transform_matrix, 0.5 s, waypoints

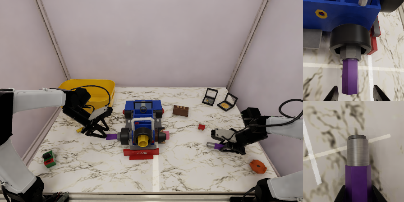R 235 -339 28, 20 44 -88, 96 -26 9, 29. L 267 207 95, -12 -71 -70, -97 -5 22, 47. Camera -161 -1 647, 76 0 -65, 0 -100 1
right matrix: 0.186 0.962 0.200 0.235 0.861 -0.257 0.438 -0.339 0.473 0.090 -0.876 0.028; gripper: 0.029
left matrix: 0.189 -0.974 -0.124 0.267 -0.706 -0.047 -0.707 0.207 0.683 0.221 -0.696 0.095; gripper: 0.047

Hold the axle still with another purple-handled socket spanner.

right matrix: 0.220 0.968 0.118 0.218 0.843 -0.250 0.477 -0.331 0.491 -0.006 -0.871 0.019; gripper: 0.000
left matrix: 0.156 -0.983 -0.092 0.275 -0.700 -0.044 -0.713 0.206 0.697 0.176 -0.695 0.102; gripper: 0.048
